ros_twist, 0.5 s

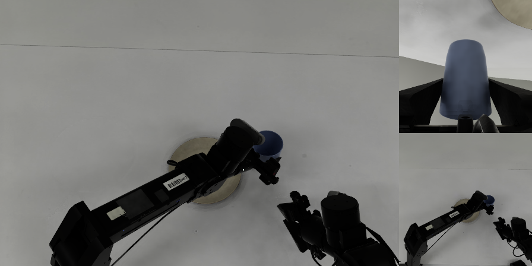R 232 -184 83, 56 43 -71, 57 42 71, 41. L 379 -150 106, 51 -69 -52, 74 65 -14, 67. Camera -34 6 883, 51 1 -86, 3 -100 1

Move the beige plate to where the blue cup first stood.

right_twist: {linear: {x: 0.048, y: 0.102, z: -0.023}, angular: {x: -0.01, y: 0.00, z: 0.13}}
right_gripper: {position: 0.039}
left_twist: {linear: {x: 0.020, y: 0.068, z: 0.091}, angular: {x: -0.36, y: 0.54, z: 0.21}}
left_gripper: {position: 0.027}
